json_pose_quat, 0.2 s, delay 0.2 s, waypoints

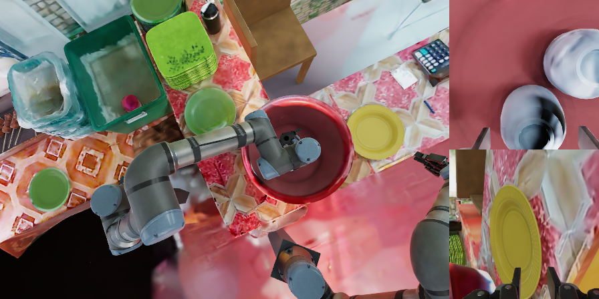R 574 -683 270, 32 79 -53, -20 -49 -85, 30. L 396 -233 252, 0 0 -100, 82 -57 0, 87. Camera 219 -114 1382, 11 14 -98, 35 -93 -10
{"right": {"position": [0.574, -0.683, 0.270], "rotation": [0.477, -0.858, 0.169, -0.091], "gripper": 0.030}, "left": {"position": [0.396, -0.233, 0.252], "rotation": [0.002, -0.887, -0.462, 0.001], "gripper": 0.087}}

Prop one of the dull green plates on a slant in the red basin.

{"right": {"rotation": [0.477, -0.858, 0.170, -0.090]}, "left": {"position": [0.395, -0.200, 0.391], "rotation": [-0.010, -0.917, -0.397, -0.025], "gripper": 0.088}}
